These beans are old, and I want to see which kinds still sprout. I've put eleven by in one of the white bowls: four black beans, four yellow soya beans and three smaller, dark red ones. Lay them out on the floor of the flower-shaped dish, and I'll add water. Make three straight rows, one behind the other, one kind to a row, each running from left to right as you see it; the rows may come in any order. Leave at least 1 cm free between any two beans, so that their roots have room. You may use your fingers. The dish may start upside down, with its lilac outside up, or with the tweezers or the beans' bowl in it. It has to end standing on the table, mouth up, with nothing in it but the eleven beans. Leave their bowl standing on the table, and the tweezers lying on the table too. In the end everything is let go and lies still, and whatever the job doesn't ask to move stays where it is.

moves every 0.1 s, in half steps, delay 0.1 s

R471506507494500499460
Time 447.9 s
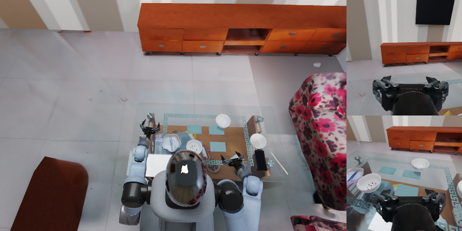C561 R595811345480559578597501524103e583772200 L463810409518528594598500481103e441804248

R444514515489502498460
R404512529487500497460e618458519
R384516532483502496460e744402565
R363534520474498494467e780410647
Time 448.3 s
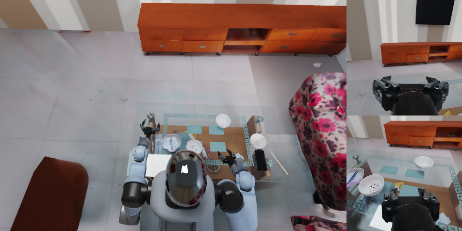C561 R583813351484564575598501520051e597770207 L463810409518528594598500481103e441804248

R347546516466500494479e748462731
R339552514463500490492e691520794
R342558509457500485500e617564830
R346562508456498480500e542590842
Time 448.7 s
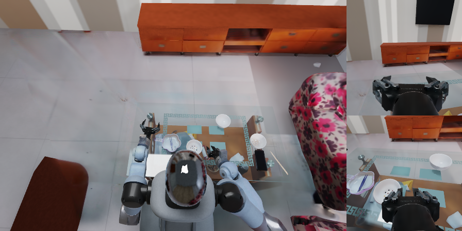C561 R558817357482572567598509517031e624770237 L463810409518528594598500481103e441804248

R353562512457496475500e467608827
R353554523461494474500e446554852
R346540535466494477500e451440900
R358536542470496478500e431352903
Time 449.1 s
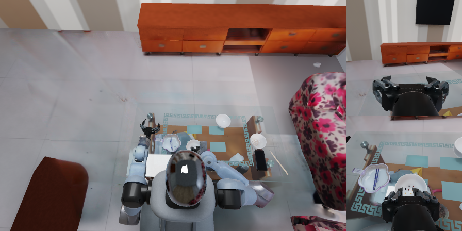C561 R531826359484586549598510515031e620778286 L463810409518528594598500481103e441804248

R375540546471500474500e393344846
R396538556475504471500e365364771
R409528567482506476500e358404680
R442514557493504487500
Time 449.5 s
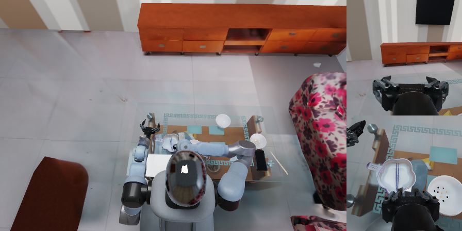C561 R505832365494595532599502514031e604763332 L463810409518528594598500481103e441804248

R467516526493504496500
R486508510e478480522
R496500507e491478514
R502498508
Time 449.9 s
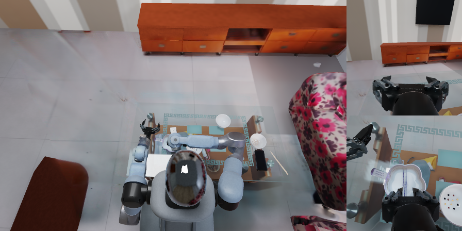C561 R501834368496596529599501512031e594758340 L463810409518528594598500481103e441804248

hold
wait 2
R489524507500496500500
R481548515
R490556509e482490512
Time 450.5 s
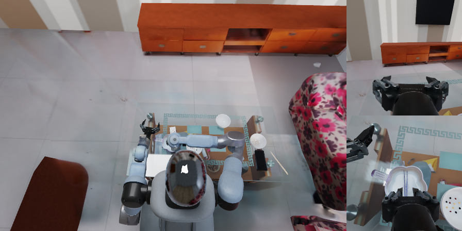C561 R499838370495596529599501514031e592757341 L463810409518528594598500481103e441804248

R499548502500498498500e487480515
R504528507
R503520503
R500510502e496486507
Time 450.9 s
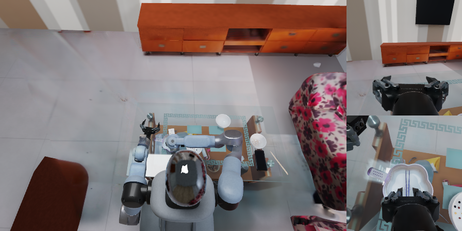C561 R498845371495596529599500515031e590756343 L463810409518528594598500481103e441804248

R501506498e496486507
R501498504
hold
hold
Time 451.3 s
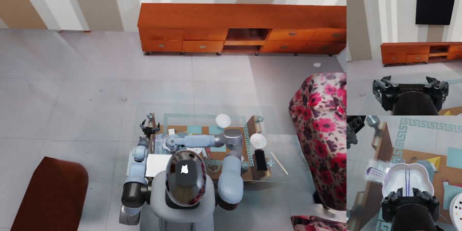C561 R498846371495596529599500515031e590755344 L463810409518528594598500481103e441804248

R500500500500500500469
R500500500500500500469
R500500500500500500481
R500500500500500500493
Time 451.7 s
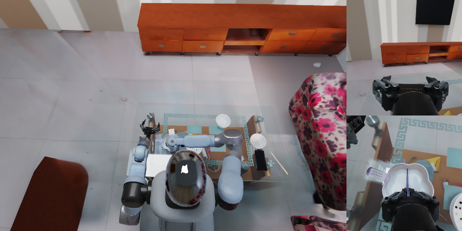C561 R498846371496596529599500515007e590755344 L463810409518528594598500481103e441804248

R500500500500500500493
R500500500500500500493
R500464502
R502430501
R536432539
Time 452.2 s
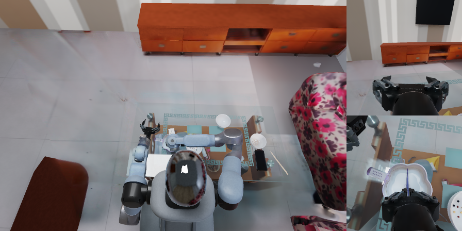C561 R499839371496596528599500515007e593751344 L463810409518528594598500481103e441804248

R574458571e565432495
R602482591e573436487
R603490597502504500493
R591528579
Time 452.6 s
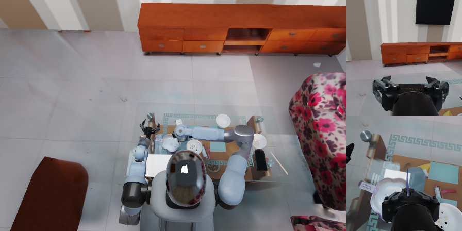C561 R516834387495596528599501516007e602742342 L463810409518528594598500481103e441804248

R573552567
R542562529
R520556508
R501532494
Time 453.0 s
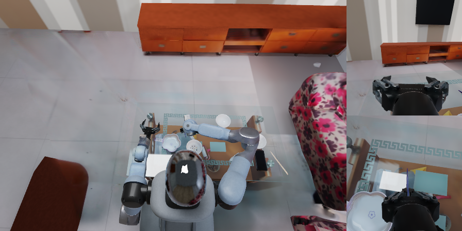C561 R525844396495596529599501514007e607743339 L463810409518528594598500481103e441804248

R501512496
hold
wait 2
R500504498
R500508498
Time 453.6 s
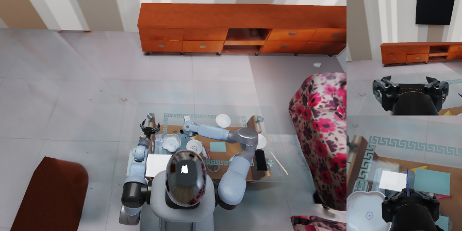C561 R525845395496596529599500514007e607744339 L463810409518528594598500481103e441804248

R500510498
R500510498
R501508498
R501508498
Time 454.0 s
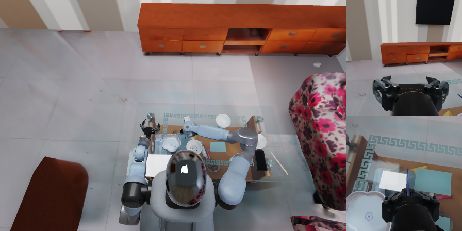C561 R525847395495596529599501514007e606744339 L463810409518528594598500481103e441804248

R502510500e495492505
R501510498e494490508
R500500500
R500500500
